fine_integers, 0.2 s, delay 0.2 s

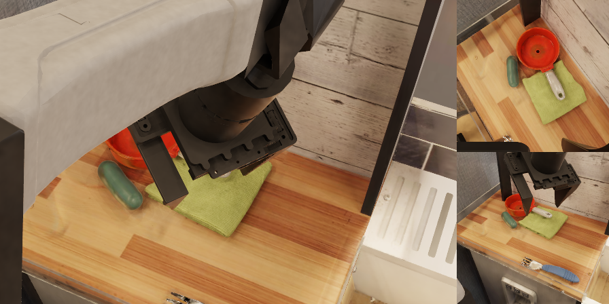R 287 -12 112, 20 39 -90, 82 -56 -6, 74. Camera -22 -168 622, 55 24 -80, 41 -91 0
28747,-1213,11178,-25098,-13031,-5297,7392

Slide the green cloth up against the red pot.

29286,-1333,12331,-25162,-13225,-5877,7395
